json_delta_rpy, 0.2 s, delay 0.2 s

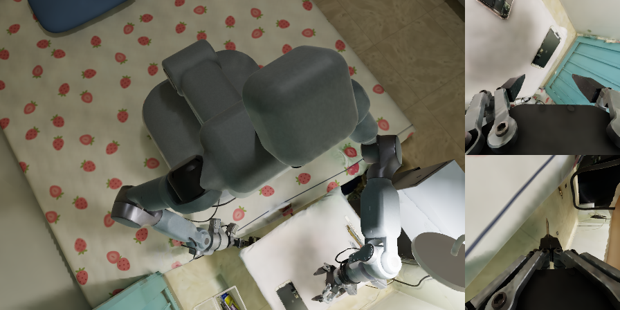R 254 -165 93, 51 59 -63, 41 47 78, 2. L 472 -62 382, 7 -61 -79, 51 -66 55, 92. Camera 124 -184 1516, -19 12 -98, 54 84 0

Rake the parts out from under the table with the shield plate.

{"right": {"position": {"x": 31.2, "y": 20.6, "z": -2.1}, "rotation": {"roll": 2.0, "pitch": -2.3, "yaw": -4.7}, "grip": 0.00}, "left": {"grip": 0.91}}
